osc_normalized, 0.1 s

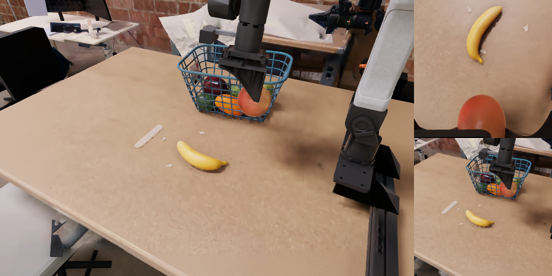R 243 29 211, 4 20 -98, 30 -94 -18, 60. Camera 68 552 515, 40 -66 -63, -86 -50 -2

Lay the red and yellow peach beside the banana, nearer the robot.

[-0.015, 0.033, -0.038, -0.004, 0.015, 0.012, 0.50]
